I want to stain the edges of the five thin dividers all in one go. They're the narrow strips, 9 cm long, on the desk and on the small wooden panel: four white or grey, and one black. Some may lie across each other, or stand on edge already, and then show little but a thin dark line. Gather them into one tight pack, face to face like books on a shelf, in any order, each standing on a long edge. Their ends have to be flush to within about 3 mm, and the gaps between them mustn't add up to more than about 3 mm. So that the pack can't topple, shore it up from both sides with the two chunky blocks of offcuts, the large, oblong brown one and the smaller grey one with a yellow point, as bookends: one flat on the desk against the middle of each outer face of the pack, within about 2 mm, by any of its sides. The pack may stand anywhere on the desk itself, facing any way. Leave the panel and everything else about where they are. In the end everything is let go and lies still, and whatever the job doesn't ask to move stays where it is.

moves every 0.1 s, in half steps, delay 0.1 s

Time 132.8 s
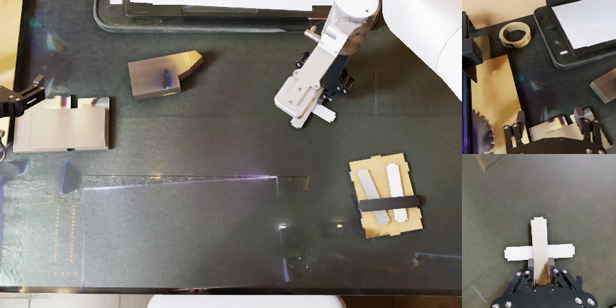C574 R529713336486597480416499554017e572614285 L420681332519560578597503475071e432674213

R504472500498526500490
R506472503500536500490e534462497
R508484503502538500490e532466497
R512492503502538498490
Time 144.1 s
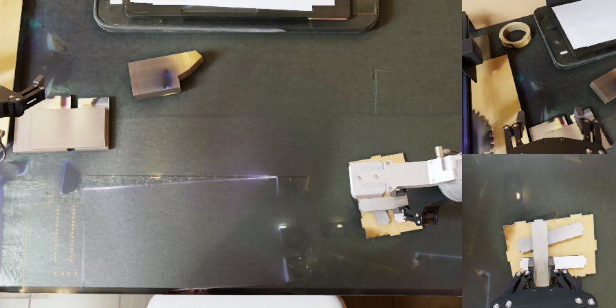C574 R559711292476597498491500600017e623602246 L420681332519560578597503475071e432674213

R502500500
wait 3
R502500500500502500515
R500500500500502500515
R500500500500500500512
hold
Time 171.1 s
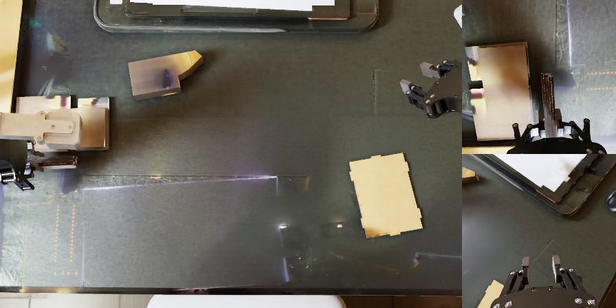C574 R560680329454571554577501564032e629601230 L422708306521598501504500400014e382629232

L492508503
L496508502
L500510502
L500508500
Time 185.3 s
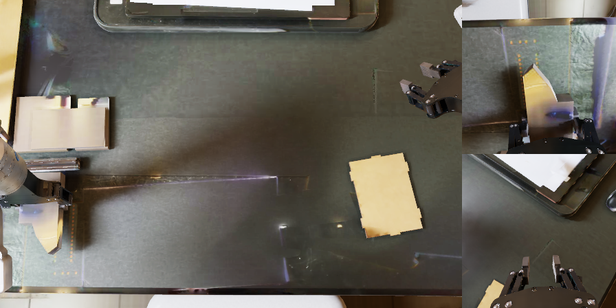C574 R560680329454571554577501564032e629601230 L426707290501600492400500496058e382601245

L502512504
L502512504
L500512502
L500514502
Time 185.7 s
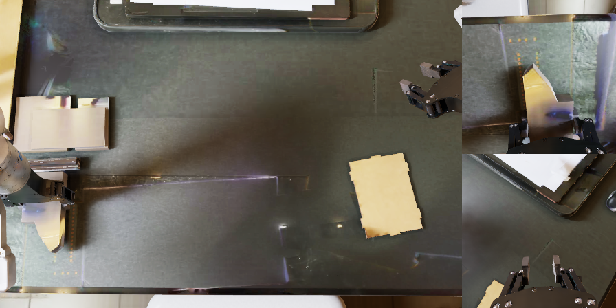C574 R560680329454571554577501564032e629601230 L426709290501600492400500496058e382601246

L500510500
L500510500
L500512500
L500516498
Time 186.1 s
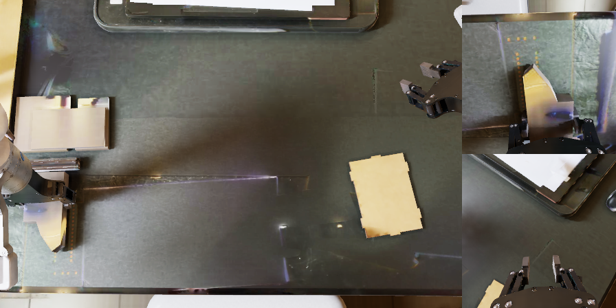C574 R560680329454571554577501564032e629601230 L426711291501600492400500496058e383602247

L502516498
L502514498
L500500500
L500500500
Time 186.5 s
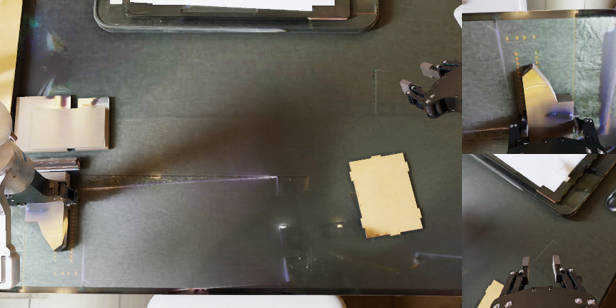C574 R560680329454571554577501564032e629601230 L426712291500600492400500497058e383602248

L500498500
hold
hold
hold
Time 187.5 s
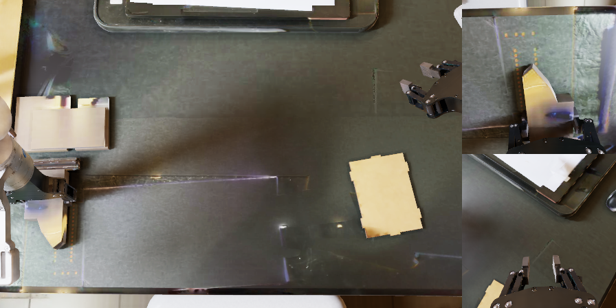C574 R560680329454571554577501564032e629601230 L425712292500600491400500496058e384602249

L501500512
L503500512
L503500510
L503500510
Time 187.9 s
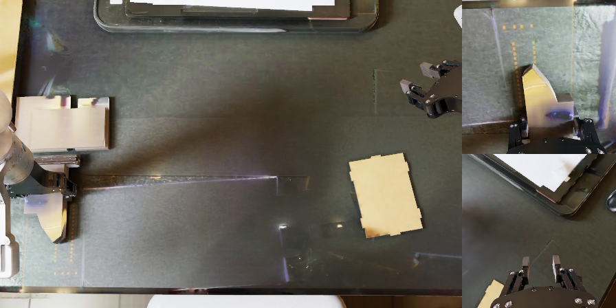C574 R560680329454571554577501564032e629601230 L425712294500600491400500496058e384602250

L503500510
L503500510
L503500510
L503500510
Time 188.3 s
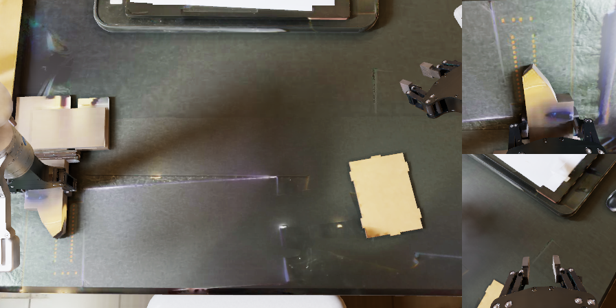C574 R560680329454571554577501564032e629601230 L425712296500600491400500496058e385602251

L503500512
L503500508
L504500504
hold
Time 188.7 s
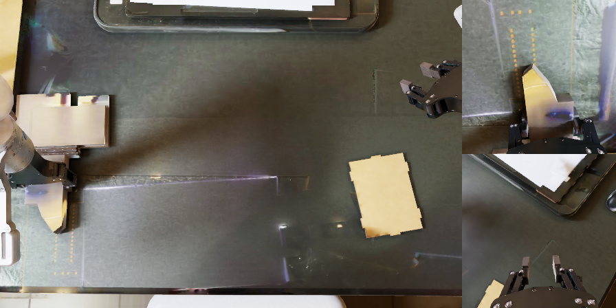C574 R560680329454571554577501564032e629601230 L425712298500600491400500496058e386602252

hold
hold
hold
hold
L500500500500500500514
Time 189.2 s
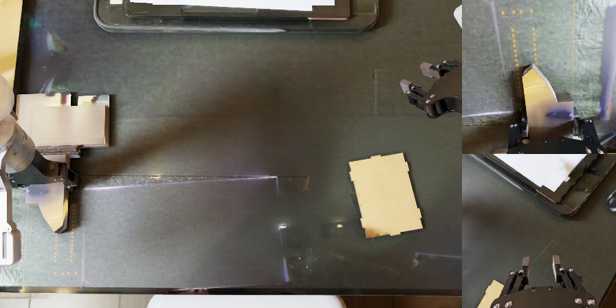C574 R560680329454571554577501564032e629601230 L425712298500600491400500496058e386602252

L500500500500500500514
L500500500500500500512
hold
hold
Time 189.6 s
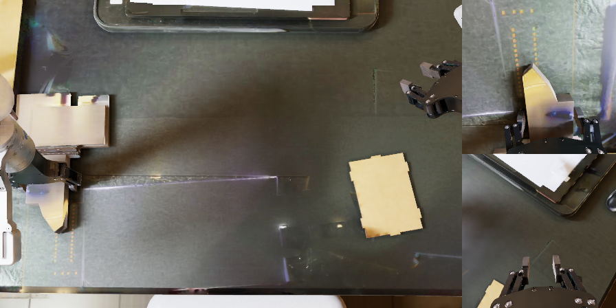C574 R560680329454571554577501564032e629601230 L425712298501600491400500496070e386602252

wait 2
L500482500
L500464500
L498450518
L497446532
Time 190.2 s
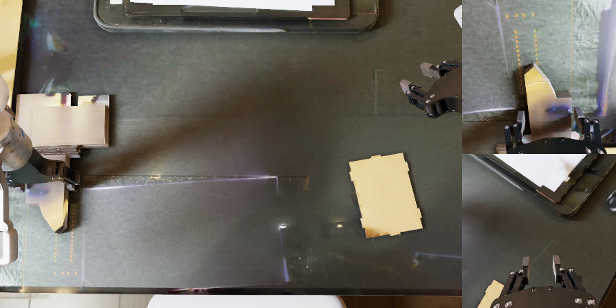C574 R560680329454571554577501564032e629601230 L426708298501600491400500496070e385601252

L495446552
L496450564
L498470544
L498488518
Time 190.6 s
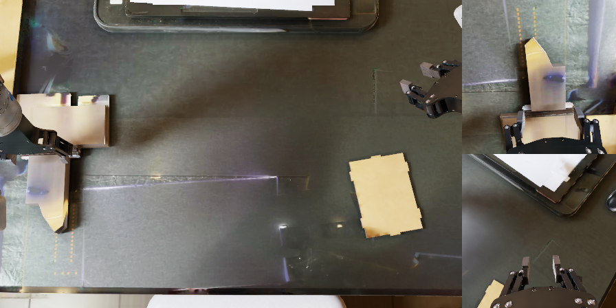C574 R560680329454571554577501564032e629601230 L425698307501600491400501496070e387598254

hold
hold
hold
hold
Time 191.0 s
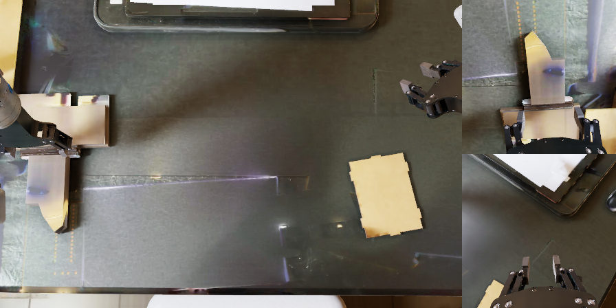C574 R560680329454571554577501564032e629601230 L425698308501600491400500496070e388597255

hold
hold
hold
hold
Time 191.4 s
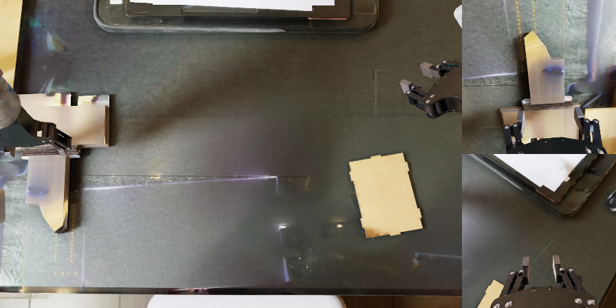C574 R560680329454571554577501564032e629601230 L425698308501600492400500496070e388597255

hold
hold
hold
hold
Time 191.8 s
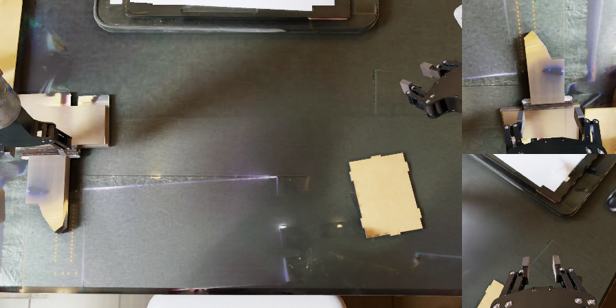C574 R560680329454571554577501564032e629601230 L425698308501600492400500496070e388597255

done
